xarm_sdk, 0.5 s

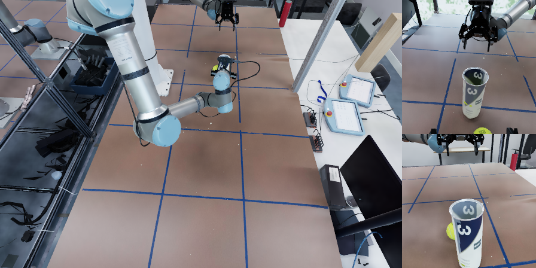R 482 -124 208, 9 86 -51, 99 -12 -3, 88. L 490 191 287, 3 -74 -67, -100 -7 3, 87. Camera 411 -1119 998, -4 57 -82, 100 6 0
right.set_servo_cartesian([481.8, -124.5, 208.1, -176.3, -59.4, 79.9])
right.set_gripper_position(849)
left.set_servo_cartesian([490.1, 191.1, 287.1, 177.7, -48.0, -84.4])
left.set_gripper_position(845)

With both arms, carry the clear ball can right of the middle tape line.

right.set_servo_cartesian([482.4, -88.6, 192.9, -180.0, -61.8, 88.9])
left.set_servo_cartesian([487.4, 109.3, 259.0, 180.2, -50.0, -91.0])
